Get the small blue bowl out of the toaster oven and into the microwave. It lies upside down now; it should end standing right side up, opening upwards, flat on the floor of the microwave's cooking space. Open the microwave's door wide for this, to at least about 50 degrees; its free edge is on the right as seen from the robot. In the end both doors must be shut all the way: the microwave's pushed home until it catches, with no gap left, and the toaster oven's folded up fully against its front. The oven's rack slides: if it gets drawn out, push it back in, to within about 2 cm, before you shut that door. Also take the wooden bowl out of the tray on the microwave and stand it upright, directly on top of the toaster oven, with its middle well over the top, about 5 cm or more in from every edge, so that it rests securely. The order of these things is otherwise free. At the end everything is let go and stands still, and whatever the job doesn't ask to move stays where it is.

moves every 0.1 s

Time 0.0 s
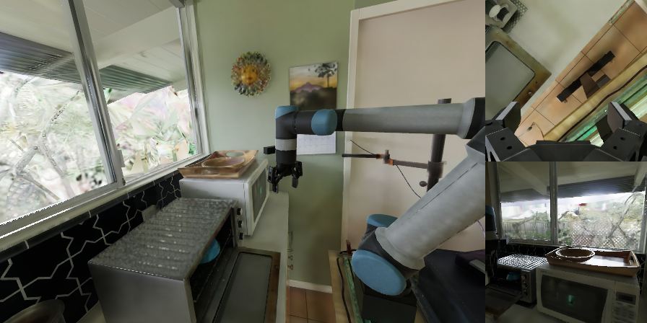C512 R536568412498600503589501545085

R499497506500500501460
R499494512500499502460
R497489524499499504462
R497486532498498505478
R495480545498498507492
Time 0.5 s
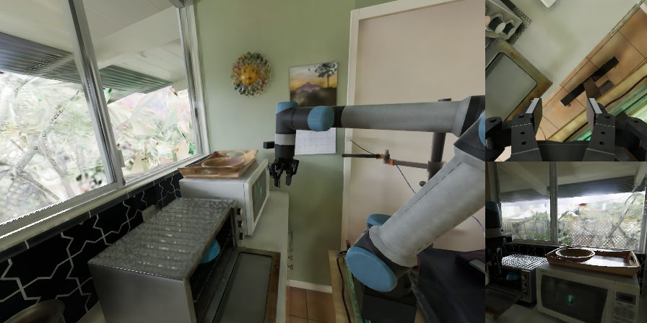C512 R535563421492600502588506546045

R495477552498497508500
R493473560498497510500
R493472564497497511500
R493471566497497511500
R493471567497497511500
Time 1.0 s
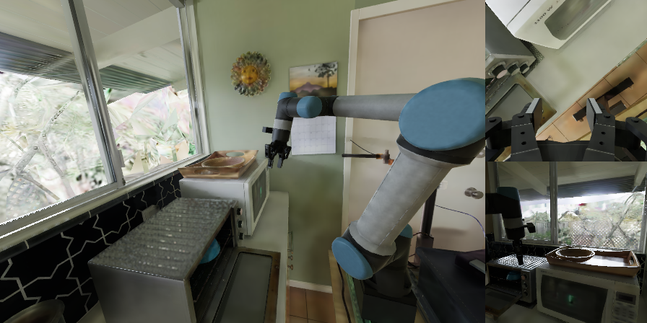C512 R532550448476597499584521550045

R491472567497496511500
R490474568497496511500
R488477568497496511500
R486479568497497512500
R483484567496497512500
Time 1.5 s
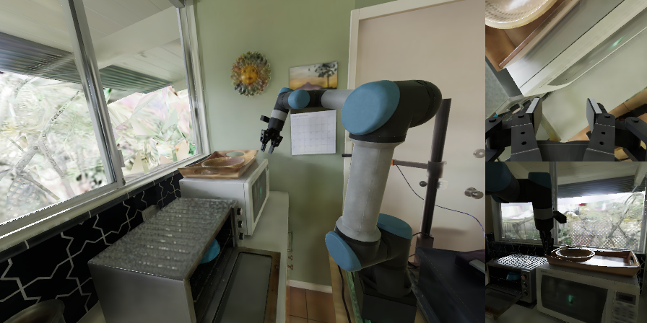C512 R527539479459591494576537554045

R481487566496496512500
R477494564496496511500
R474497563497496512500
R470505561497497512500
R468509560497497512500
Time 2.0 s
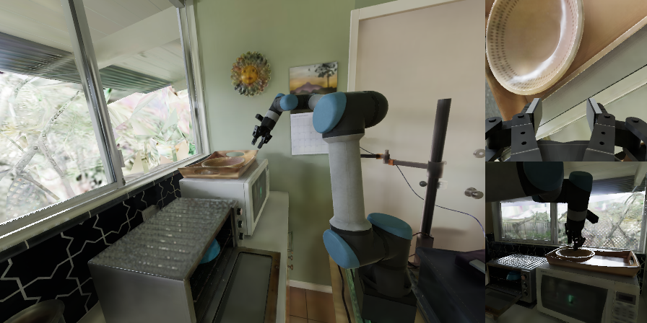C512 R516536507444582487564553556045

R467513555497497511500
R468513552497497510500
R473512542497497508500
R477511535497497507500
R484508523498498505500
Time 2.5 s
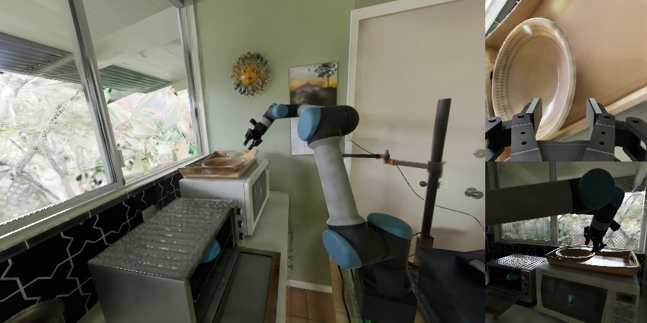C512 R504540528434573482553563557045

R488507516499499503500
R494505507
R496504502
R498502500
R498502499
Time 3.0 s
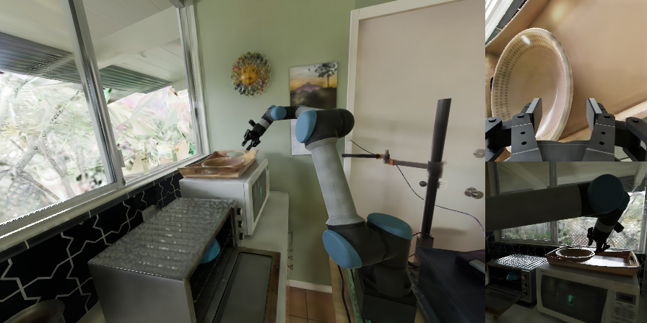C512 R502541531432571482552563557045

R499502499
R499503499
R499502499
hold
hold
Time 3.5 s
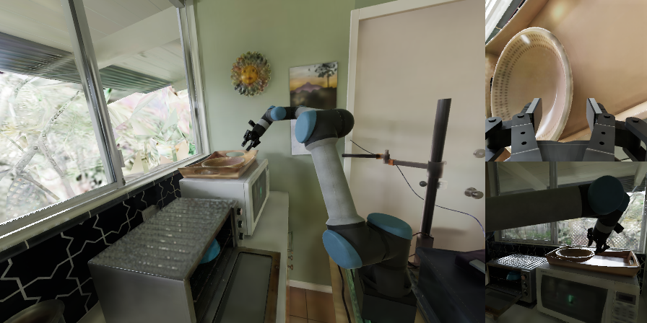C512 R501541531432571482552564557045

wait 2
R496505499
R493510498
R487519496
R484524494
R482524493
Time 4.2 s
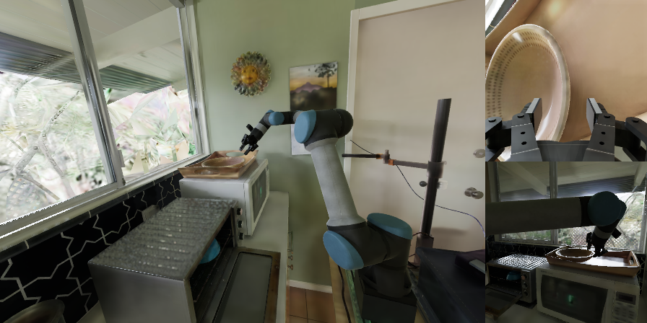C512 R497549530432571481552564557045

R484520494
R486515495
R487515496
R486514496
R486515496
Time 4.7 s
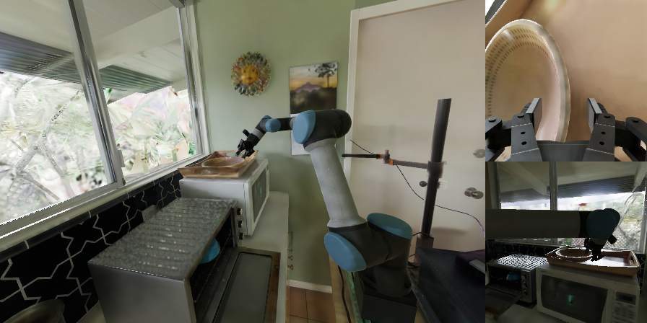C512 R490556528432571482552564557045

R488513496
R490513497
R494508499499500500460
R497504500499500500460
R500501500500500500460
